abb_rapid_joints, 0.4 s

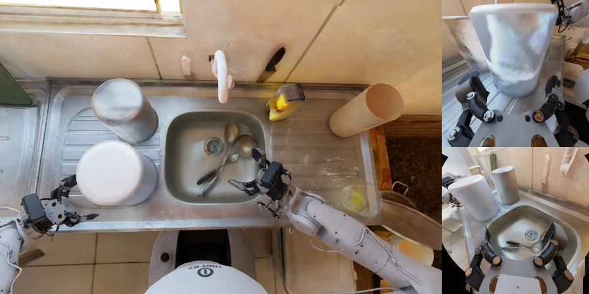R joints 13 -7 -31 -133 -10 -1 -12, 387 -105 158, 61 79 -10, 77 -62 -16, 120. L joints 137 -29 -120 -99 65 -56 50, 303 346 108, 52 -86 0, -86 -52 0, 120. Camera 284 9 866, 21 -8 -97, -2 -100 8
T_ROB_R: MoveAbsJ [13.0,-7.3,-31.1,-133.1,-9.9,-1.0,-12.0], vmax, fine, tool0;
T_ROB_R: g_MoveTo 120.2;
T_ROB_L: MoveAbsJ [136.7,-29.1,-120.0,-98.8,65.4,-55.9,50.0], vmax, fine, tool0;
T_ROB_L: g_MoveTo 120.2;

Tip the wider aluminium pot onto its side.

T_ROB_R: MoveAbsJ [2.2,-34.4,-30.8,-130.2,-10.2,17.1,-24.1], vmax, fine, tool0;
T_ROB_L: MoveAbsJ [141.9,-25.0,-121.0,-98.8,63.7,-51.9,52.8], vmax, fine, tool0;
